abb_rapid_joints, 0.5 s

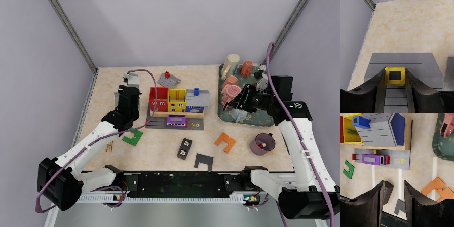R joints 0 62 67 -49 -23 22, 284 -227 248, 66 40 -63, 0 -84 -54, 28. L joints -29 68 50 -7 -45 4, 356 254 229, 90 31 -30, 20 -92 -35, 24. Camera -110 21 863, 50 3 -87, 0 -100 -3
T_ROB_R: MoveAbsJ [-0.2,62.2,66.7,-48.7,-23.3,22.0], vmax, fine, tool0;
T_ROB_R: g_MoveTo 28.1;
T_ROB_L: MoveAbsJ [-28.9,68.1,50.2,-6.8,-44.8,3.6], vmax, fine, tool0;
T_ROB_L: g_MoveTo 24.0;

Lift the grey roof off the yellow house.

T_ROB_R: g_MoveTo 27.9;
T_ROB_L: MoveAbsJ [-17.9,96.3,44.1,25.5,-45.3,16.5], vmax, fine, tool0;
T_ROB_L: g_MoveTo 0.0;
